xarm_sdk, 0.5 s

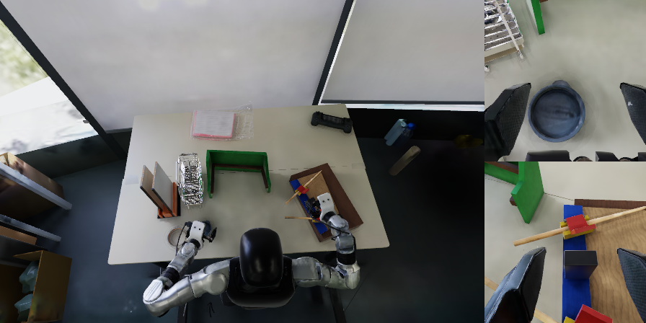R 277 -236 155, 81 30 -50, 35 -94 1, 58. L 210 203 78, 78 -33 -54, -38 -93 2, 78. Camera -99 42 1175, 49 0 -87, -3 -100 -2
right.set_servo_cartesian([277.1, -236.4, 155.0, 179.0, -59.7, 21.6])
right.set_gripper_position(597)
left.set_servo_cartesian([209.8, 202.9, 77.6, 178.2, -57.6, -20.5])
left.set_gripper_position(808)

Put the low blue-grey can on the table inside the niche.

right.set_servo_cartesian([277.0, -236.3, 154.8, 179.0, -59.8, 21.5])
right.set_gripper_position(601)
left.set_servo_cartesian([202.4, 229.2, 64.2, 179.8, -53.6, -18.6])
left.set_gripper_position(820)
